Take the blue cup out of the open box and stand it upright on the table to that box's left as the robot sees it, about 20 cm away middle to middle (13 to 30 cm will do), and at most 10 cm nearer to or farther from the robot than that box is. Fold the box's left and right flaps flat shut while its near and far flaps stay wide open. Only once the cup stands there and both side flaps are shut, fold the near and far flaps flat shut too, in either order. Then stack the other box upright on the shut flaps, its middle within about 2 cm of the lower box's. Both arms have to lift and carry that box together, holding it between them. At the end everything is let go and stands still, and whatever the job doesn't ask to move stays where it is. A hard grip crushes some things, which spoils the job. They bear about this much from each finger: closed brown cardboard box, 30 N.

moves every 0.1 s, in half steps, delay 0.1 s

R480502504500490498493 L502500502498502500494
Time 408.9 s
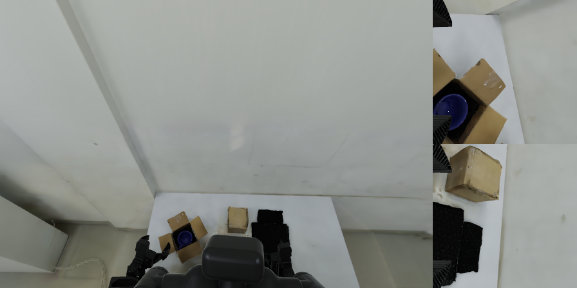C551 R565792331490557582599502511106e582722200 L426794333523559577595503470105e428723206

R459506509497480497493 L507502503494506501494
R440508514495472497483e560522538 L510500506493508504484e452488513
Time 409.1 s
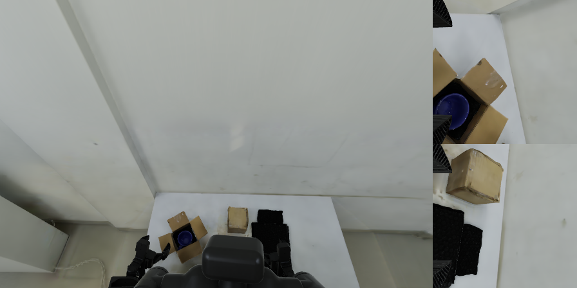C551 R563793331487557581599501515104e584723201 L426794333524561576595502469103e427723206

R428504518497468497485e562528548 L510498508493510504486e444486517
R448502516499476496490 L513502501494508501490
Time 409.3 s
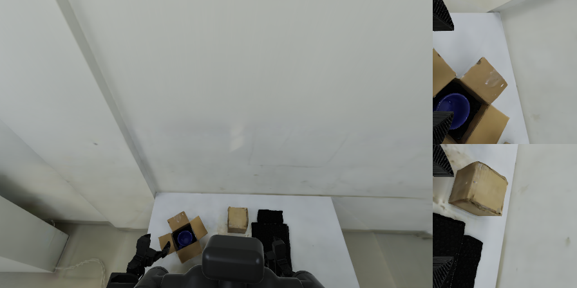C551 R556794332480559578597500525095e589725204 L427794334525563574594503466095e423722208

R446502514498478498484 L511502504492508502482
R434506515497470497488 L513502505488510503486
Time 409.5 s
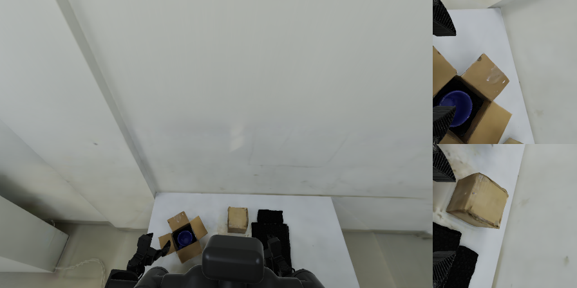C551 R551795333474560575594500533087e593728209 L428795334526565571593503463087e419722209

R446500516499476496490 L512496510495510503489
R448502516497476497484 L512498510495510503482
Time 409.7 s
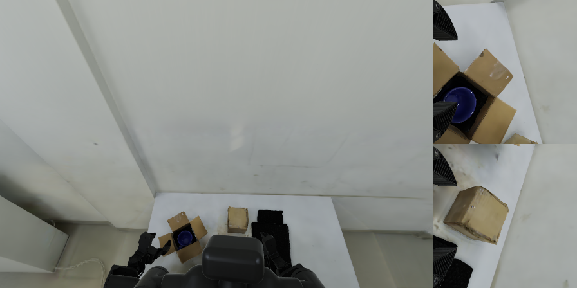C551 R545795335467561572591499542078e596731213 L429795334528568568592502460077e417722211

R434508515495470497487 L514502507491512504485
R448502516499478496491 L512498510492508502489
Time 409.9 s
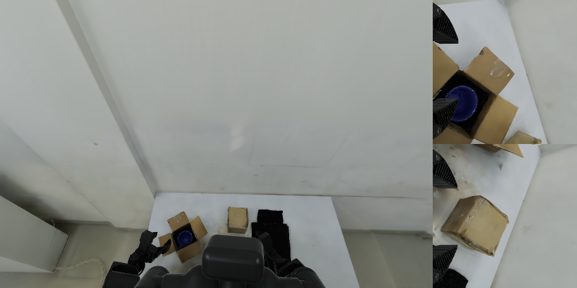C551 R539796336462563567586499551071e598734218 L430795335529570565590502457068e414722213

R448504514499478496485 L512500508492508502482
R435508513497470497487 L514504507491512504485
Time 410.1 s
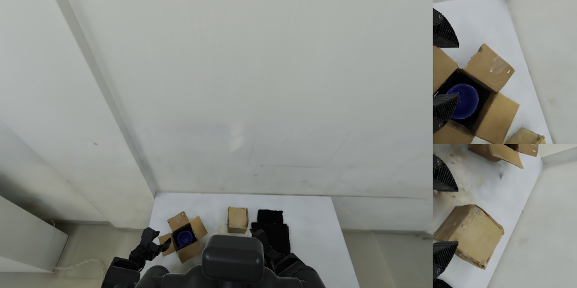C551 R534796337457564564582498557064e600737225 L431795335530573562589502454060e411723216

R450504515499476496490 L512500508493510504489
R451504517499476496485 L512502508492510502482
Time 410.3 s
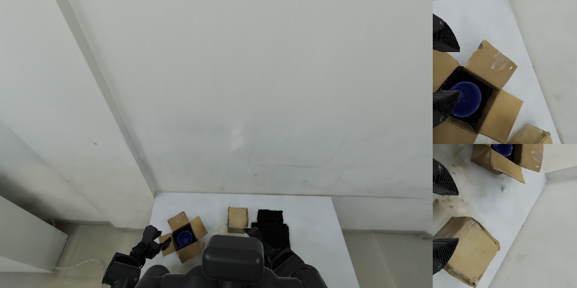C551 R528797338452565558576498565055e601740231 L432796336531575558587502451049e408723219

R436510515495470495487 L514506507490512502485
R452504515497478497491 L510504506493508504489
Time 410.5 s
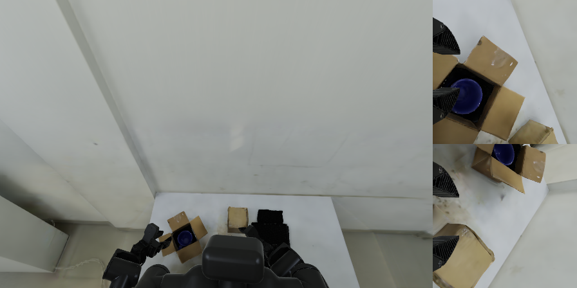C551 R522798339447567552569498572048e602742238 L433796336533577555585501448040e406724222

R450502515499476496485 L512512508493506506490
R438510514497470495487 L518518508492506510493
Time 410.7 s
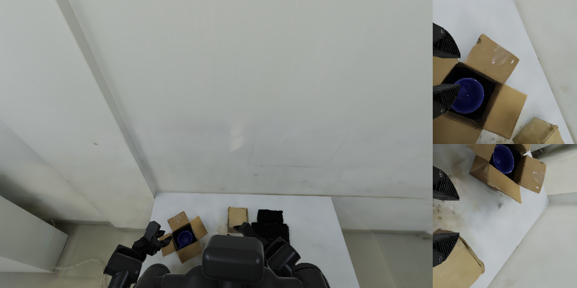C551 R517798341444568547563498578041e602745246 L434797337533579551584501446033e403725226

R451504517499476496491 L514512509494506508495
R450504515499476496485 L516516509494506508493
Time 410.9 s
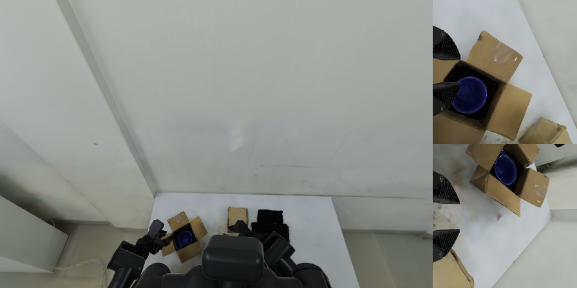C551 R511799342441569541555498584032e601746254 L435799338531582548583502444029e402726229

R440510514497472495487 L514526509492504510495
R450504515497478497490 L514520507494504508500
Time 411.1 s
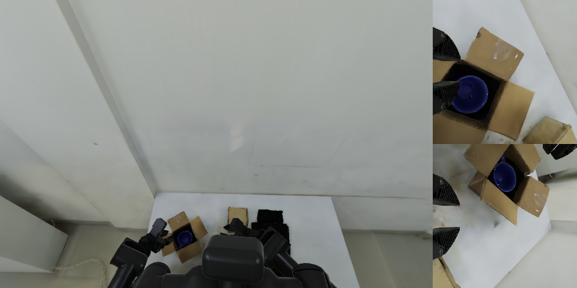C551 R506800342438571534547498588025e600747261 L436801338529584546582503443025e401727233

R458504514499480496487 L510514506495504507495
R461508511499480496489 L505514505497502507500
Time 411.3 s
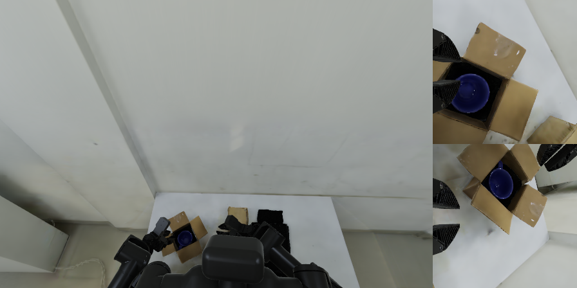C551 R500801344436572529540499592018e598748268 L438803339527586544581504441023e400728237

R461504511497484497493 L507514505497502505500
R470504511497488497500 L505512503497502503500
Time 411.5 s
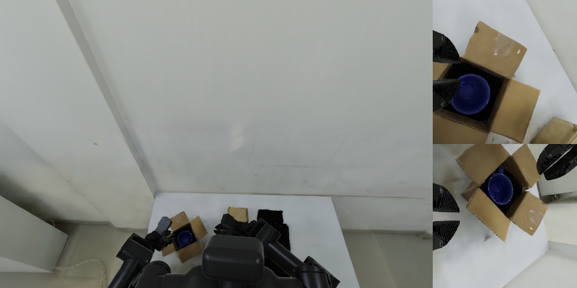C551 R497801345435573523533499594009e596748273 L438804339526587543580505441020e400729239

R477502507500490498500 L503508503497502503500
R485504505500490498493 L500506502
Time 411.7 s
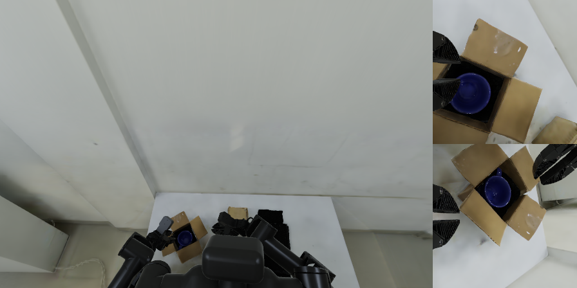C551 R494802345435573520529500596008e594748277 L439805340525587541580505440020e399730240

R484502504500492500493 L502504502
R487502505500494500500 L500506500498502502500
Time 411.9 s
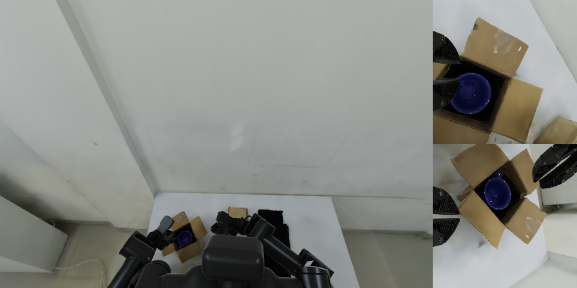C551 R492802346435574518526500596002e594748280 L439806340525588541580505440020e399730241

R486504501500494498500 L500506500
R486502503500494498500 L500504502
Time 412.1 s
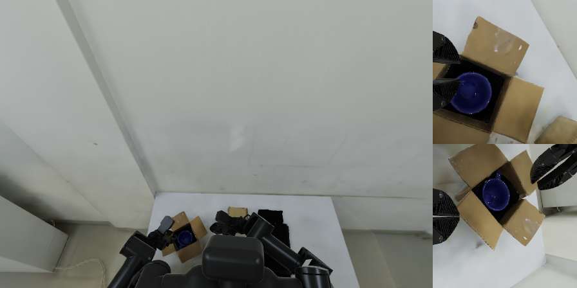C551 R491802346435574517524500597000e593747281 L439806340525588540579506439020e399730242

R486502503500494498500 L500506500498500502500
R493502504 L500504500
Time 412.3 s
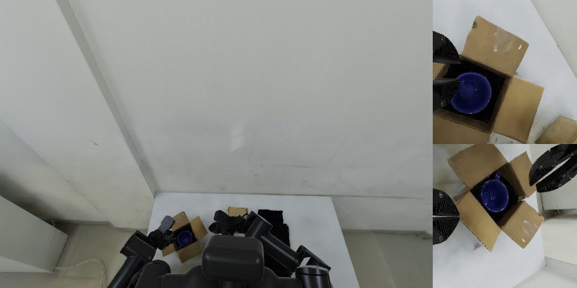C551 R489802346435574515522500598000e592747283 L439806340524588540579506439020e399731243

R496500501
hold
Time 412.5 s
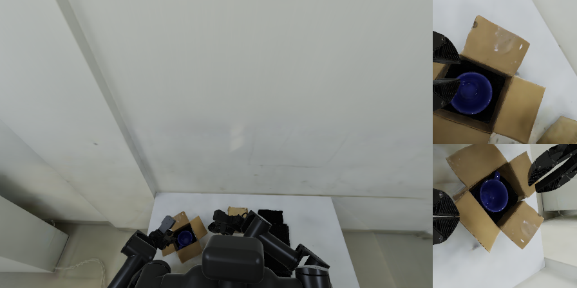C551 R489802347435574515521499598000e591747284 L440807340524589540579506439020e399731243

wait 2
L503522505
L508542510
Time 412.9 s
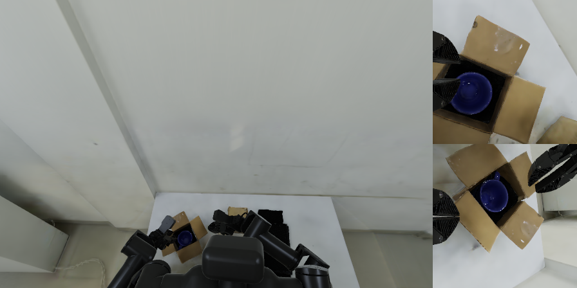C551 R489802347435574515521500598000e591747284 L440807340523589540579506439020e399731243

L516558515
L520564518
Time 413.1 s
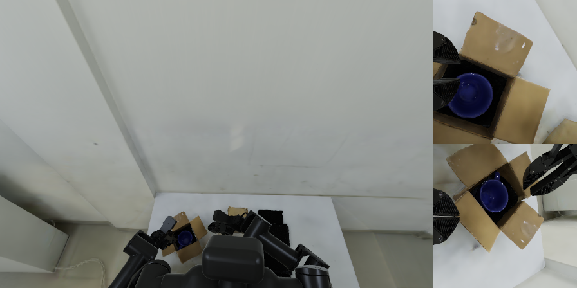C551 R489802347435575514521500598000e591747284 L440812342523589540579507439020e400733245

L515542511
L515536511
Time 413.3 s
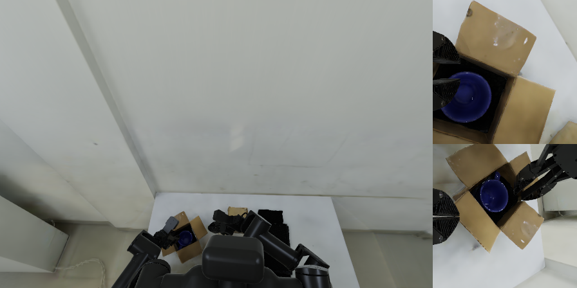C551 R489802347435575514521500598000e591747284 L442818343523589539579506439020e402735247

L517544519
L518546516
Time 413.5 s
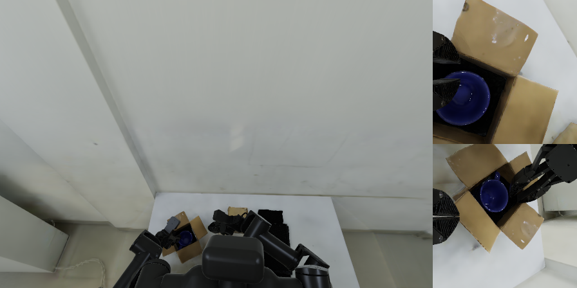C551 R489802347435575514521500598000e591747284 L443822345523589540579507439020e403737249

L514536515
L511530514
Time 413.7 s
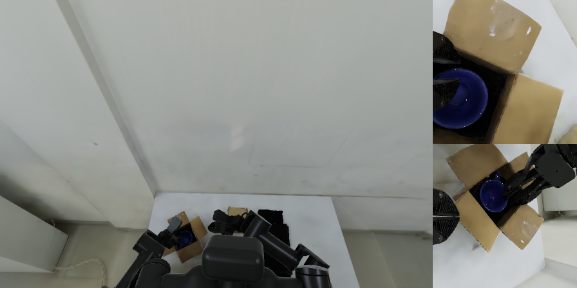C551 R489802347435575514521500598000e591747284 L445827346523589539579506439020e405739251

L511528512
L508518508500500500480
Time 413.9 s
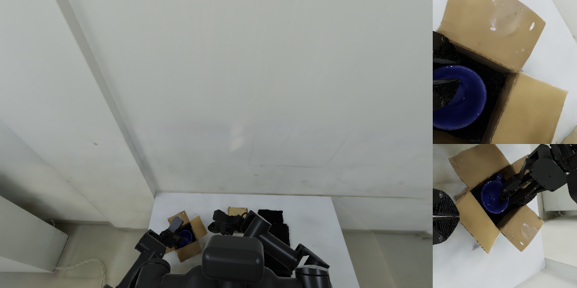C551 R489802347435575514521500598000e591747284 L446830347523589539579506439020e406740252

L503506503500500500480
L502500502500500500488
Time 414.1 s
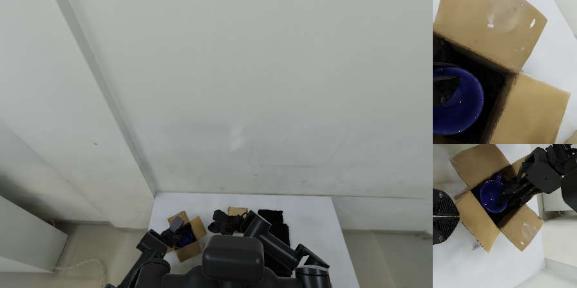C551 R489802347435575514521500598000e591747284 L446831348523589540579506439011e407741253

L500502498500498500491
L500480498500498500491
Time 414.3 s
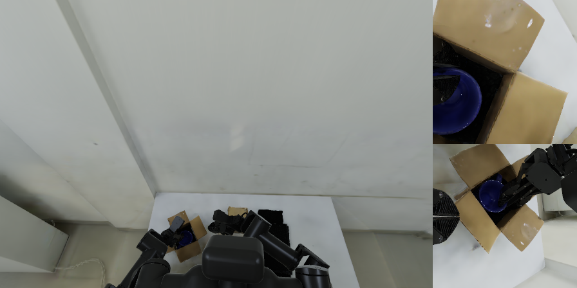C551 R489802347435575514521500598000e591747284 L446831349523589540579506439010e407741253

L499456496498500500491
L500432502500500500492
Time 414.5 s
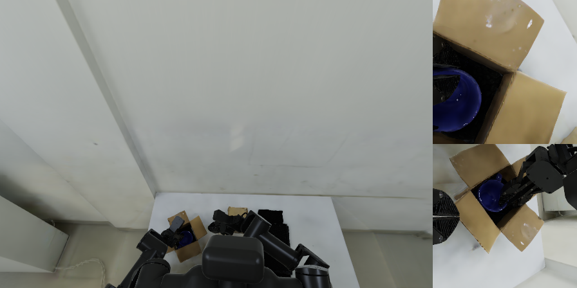C551 R489802347435575514521500598000e591747284 L446828348523589539579506440008e407741253

L503418505502500500493
L505404503499504494493
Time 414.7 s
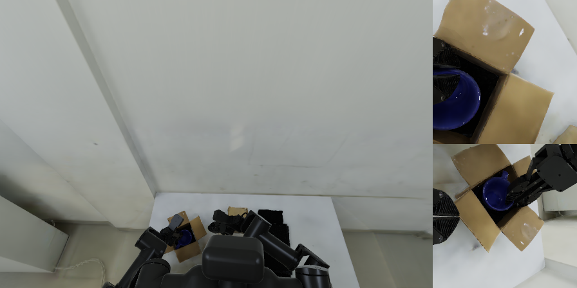C551 R489802347435575514521500598000e591747284 L446821348522589539580506440008e405739253

L503394503495506489493
L498406509495508489493
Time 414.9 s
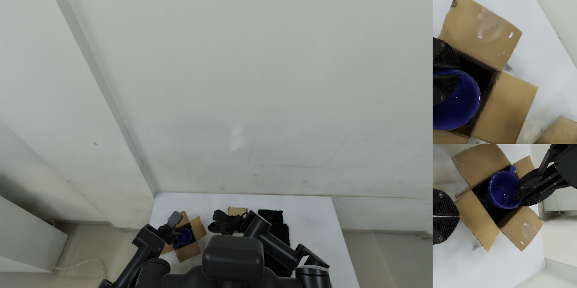C551 R489802347435575514521500598000e591747284 L447812347526590536579502438008e403737254

L498424511495508489493
L498460509497504495493
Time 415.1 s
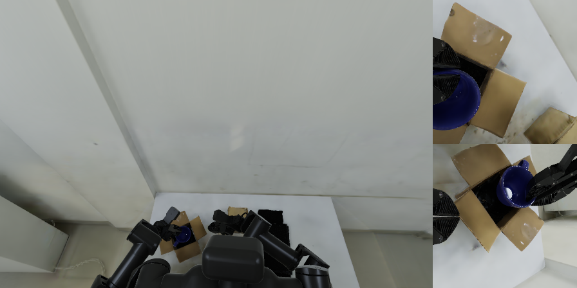C551 R489802347435575514521500598000e591747284 L447804347531589533577497436008e400735256

L498484509
L502496502
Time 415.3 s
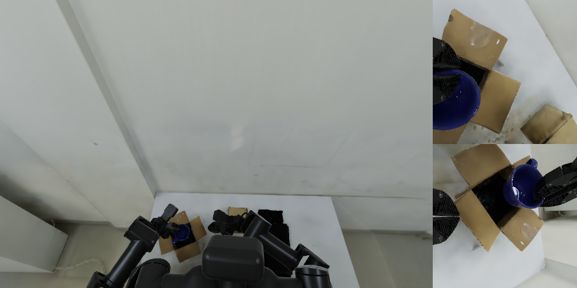C551 R489802347435575514521500598000e591747284 L446800348532589532576496435008e399734257

L504498501
L504498501
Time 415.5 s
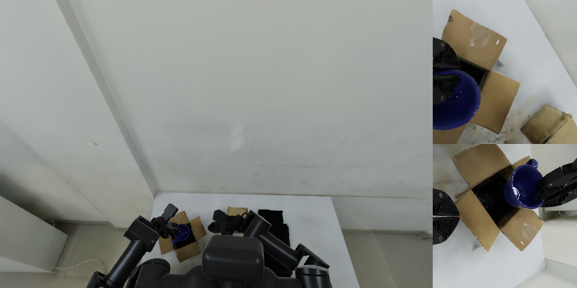C551 R489802347435575514521500598000e591747284 L446800348532589532576496435008e399734258

L502496502
hold
hold
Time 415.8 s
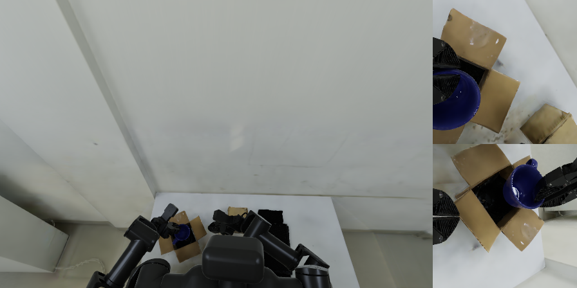C551 R489802347435575514521500598000e591747284 L446800348532589532576495435008e398734258

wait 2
L477500507500502498493
L454500514497502497493
L428504518495500497493
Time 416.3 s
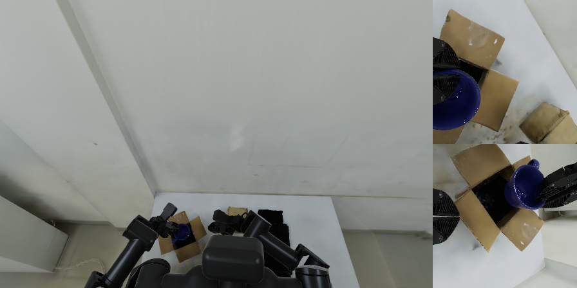C551 R489802347435575514521500598000e591747284 L444799349534589531575494434008e397732258

L426502519495502495493
L426504519495502497493
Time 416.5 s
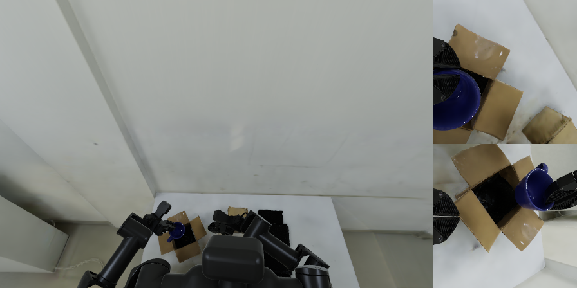C551 R489802347435575514521500598000e591747284 L438799351537588529574491433008e394729259

L429504520495502497493
L429504520495502495493
